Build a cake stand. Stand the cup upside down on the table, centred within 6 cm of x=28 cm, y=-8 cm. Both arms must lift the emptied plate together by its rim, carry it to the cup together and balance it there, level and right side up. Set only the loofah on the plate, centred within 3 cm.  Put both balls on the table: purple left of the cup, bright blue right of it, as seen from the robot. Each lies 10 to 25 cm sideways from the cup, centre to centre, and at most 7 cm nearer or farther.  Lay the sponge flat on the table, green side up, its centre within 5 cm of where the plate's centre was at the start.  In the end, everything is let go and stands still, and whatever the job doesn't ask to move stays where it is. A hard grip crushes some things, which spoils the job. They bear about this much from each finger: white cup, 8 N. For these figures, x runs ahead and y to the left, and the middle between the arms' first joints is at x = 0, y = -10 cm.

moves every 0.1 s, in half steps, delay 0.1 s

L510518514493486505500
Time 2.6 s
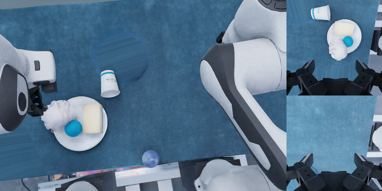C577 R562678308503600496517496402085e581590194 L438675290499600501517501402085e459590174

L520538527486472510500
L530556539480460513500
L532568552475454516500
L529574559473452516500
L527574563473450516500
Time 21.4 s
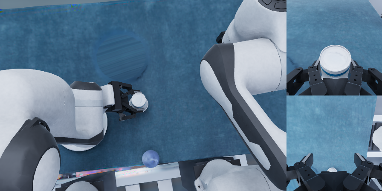C577 R562678308503600496517496402085e581590194 L505738298578561513516500401055e451592247

L498496498
L498496498
L498496498
L498496498
L498496498
L498496498
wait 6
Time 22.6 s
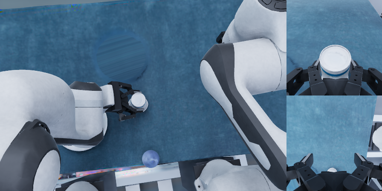C577 R562678308503600496517496402085e581590194 L504737298578561513516500401055e451591246

hold
hold
hold
L500502502500500500530
L500502502500500500530
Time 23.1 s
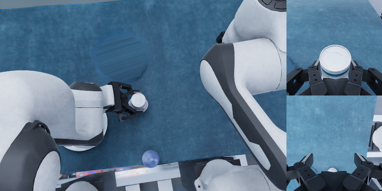C577 R562678308503600496517496402085e581590194 L504737297578561513516500401056e451591246

L500502502500500500527
L500502502500500500518
L500502502500500500509
hold
hold
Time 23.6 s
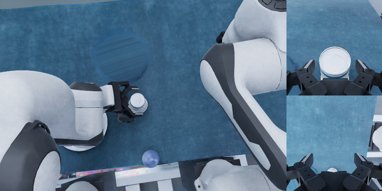C577 R562678308503600496517496402085e581590194 L504737297578561513516500401085e451591245

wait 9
L470478495
L443454491
L430438483500506500500
L425426472502510500500
L448426457502520502500
L470432447501530504500
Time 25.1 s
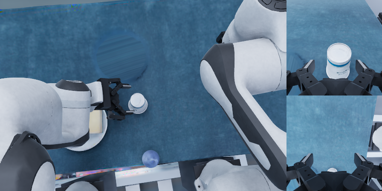C577 R562678308503600496517496402085e581590194 L496731298579560512514501401085e450588239

L491444442501534506500
L501458443501534506500
L505470440501536506500
L508478436501540506500
L513484431503544507500
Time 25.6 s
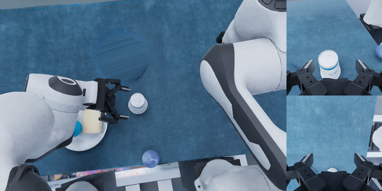C577 R562678308503600496517496402085e581590194 L495722291579561497494503400085e453585228

L517486428503548507500
L522490423505554509500
L523492421507558509500
L522496424507556507500
L519500430507552507500
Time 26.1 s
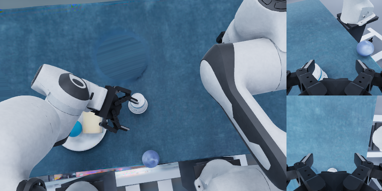C577 R562678308503600496517496402085e581590194 L499720280573563475465504406085e455584225

L516504438507550505500
L513508441507550505500
L513510443507550505500
L512514447507550505500
L512520449507550505500
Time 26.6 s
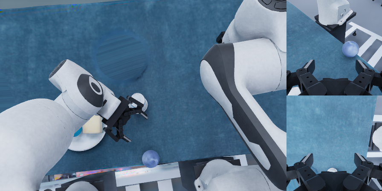C577 R562678308503600496517496402085e581590194 L503722269562566458440506420085e458584224

L512526451506550503500
L511530455506548503500
L510534463504544503500
L506534473504538503500
L502528486504526503500
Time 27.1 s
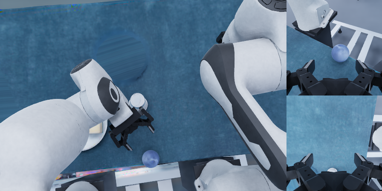C577 R562678308503600496517496402085e581590194 L506724260549568446422506437085e459584226

L502528490506522503500
L499526492506520503500
L500526490506522503500
L500526490506522503500
L500526490506522503500
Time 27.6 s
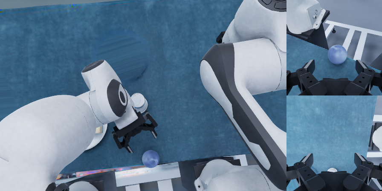C577 R562678308503600496517496402085e581590194 L508727257541569441415506448085e460585230

L499526492506520503500
L499522496504516503500
L498518500504512501500
L496514501504510501500
L495512503504508501500
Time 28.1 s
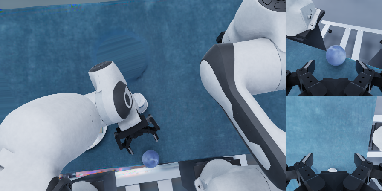C577 R562678308503600496517496402085e581590194 L508729255537569438412506453085e460586232

L493512503504508503500
L493512503504508503500
L496510501504506503500
L500506502
hold
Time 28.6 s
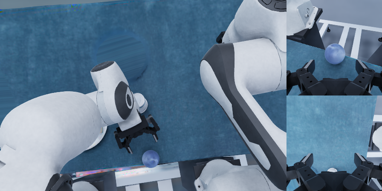C577 R562678308503600496517496402085e581590194 L508730256535570438410506456085e460586233

hold
hold
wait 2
L509518483
L517534468
L518536464
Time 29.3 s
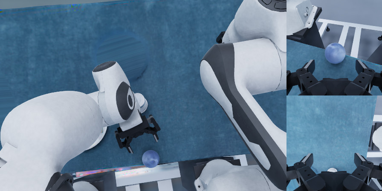C577 R562678308503600496517496402085e581590194 L508731256534571439410506458085e460587234

L521538459
L520536461
L520532465
L517526468
L515522472
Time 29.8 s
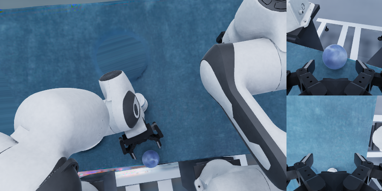C577 R562678308503600496517496402085e581590194 L511738250533571438409505458085e461589240

L512518476
L512518478
L512516478
L509512481
L507512481
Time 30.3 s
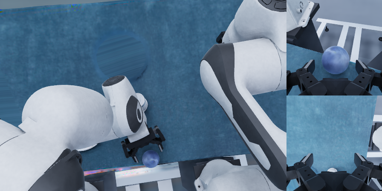C577 R562678308503600496517496402085e581590194 L513741248533571438409505458085e461590243

L507512481
L505510483
L504508485
L502504486
L502502488
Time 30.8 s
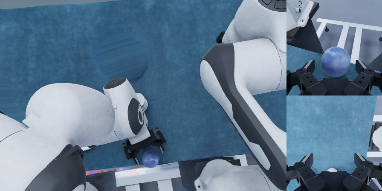C577 R562678308503600496517496402085e581590194 L513742247533571438409505458085e461591245

L502502488
L502502490
L500502490
L499500494
hold
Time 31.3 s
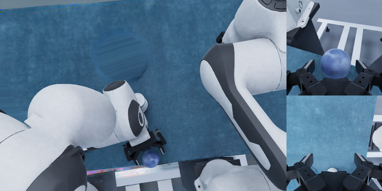C577 R562678308503600496517496402085e581590194 L514743245534571438410506457085e462591245

L498498502
L497496504
L497496504
L497496504
L498498502
hold
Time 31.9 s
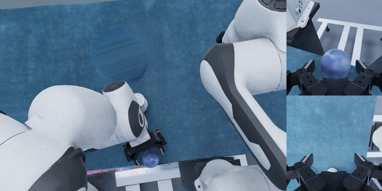C577 R562678308503600496517496402085e581590194 L514743245534571439410506457085e462591245

hold
hold
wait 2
L500498500498500498460
L500498500498500498460
L500498498498500498460
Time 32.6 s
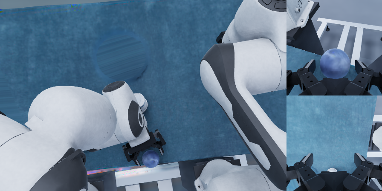C577 R562678308503600496517496402085e581590194 L514743245534571439410506457077e462591244

L502498498498500500460
L502498498498500500460
L502498498498500500460
L502498498498500500460
L502500500500500500460
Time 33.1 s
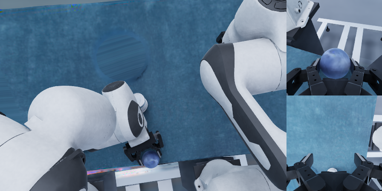C577 R562678308503600496517496402085e581590194 L514743245534571438410506457058e462591244

hold
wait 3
L502480502
L502462502
L500434502
L499414504
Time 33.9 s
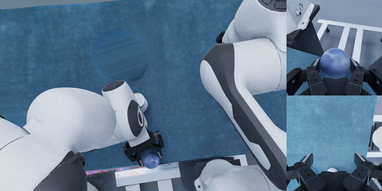C577 R562678308503600496517496402085e581590194 L514742245535570438410506457058e462590243

L495430503
L490454500503498505490
L486480496503498505490
L487494492
L491500491
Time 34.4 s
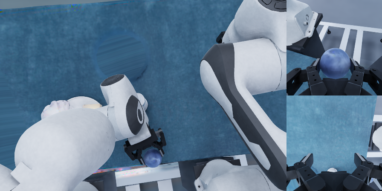C577 R562678308503600496517496402085e581590194 L515731246535570438410508458058e463585229

L493500493
L495500495
hold
hold
hold
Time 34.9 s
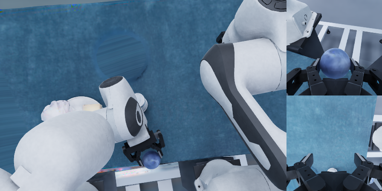C577 R562678308503600496517496402085e581590194 L514731245535571438410507457058e463585227

hold
hold
L484470524505504505490
L468440548513508510490
L453428568518512513490
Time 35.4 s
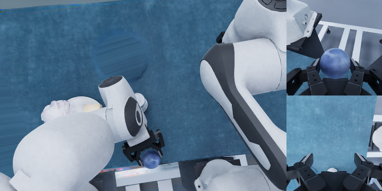C577 R562678308503600496517496402085e581590194 L513729246534571439410506457058e463585225

L445428582522514514490
L446440574520514513490
L444458574518512513490
L441472578516512513490
L443480578514512512490
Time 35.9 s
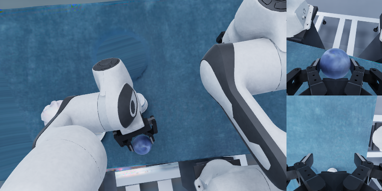C577 R562678308503600496517496402085e581590194 L505719258525581447407505463058e464583211

L443488582513512510490
L442492586513514510490
L444498588513514510490
L443504592515514510490
L444510597515514508490
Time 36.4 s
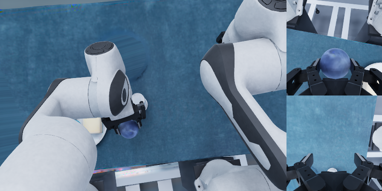C577 R562678308503600496517496402085e581590194 L494716271516587454405501469058e463583211

L448516597515512508490
L448526599515514508490
L448536599515514508490
L453540592513514508490
L458554589515512508490
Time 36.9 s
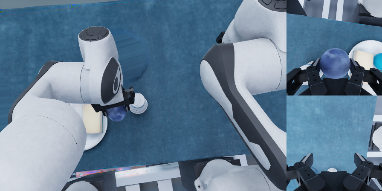C577 R562678308503600496517496402085e581590194 L483717285507592462403497475058e461583218

L458566587515512508490
L463568581515512508490
L466578578513512508490
L470580572513512506490
L475580567513510506490
